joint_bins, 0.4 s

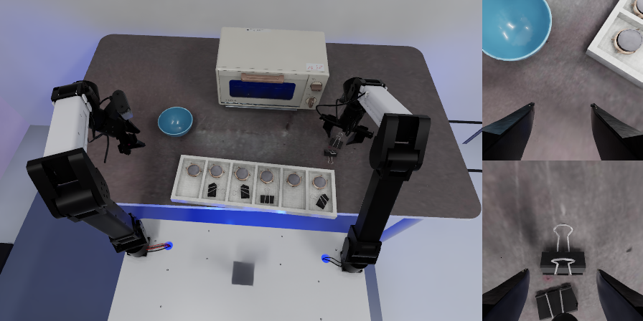R joints 0 117 92 -62 0 23, 395 -300 35, 0 1 -100, -39 -92 -1, 58. L joints 22 87 71 -70 28 82, 283 333 139, 24 -41 -88, -87 -49 -1, 49. Camera -175 11 857, 49 2 -87, 6 -100 2

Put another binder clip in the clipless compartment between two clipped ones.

128 131 122 136 128 128 87 128 128 128 128 128 128 145
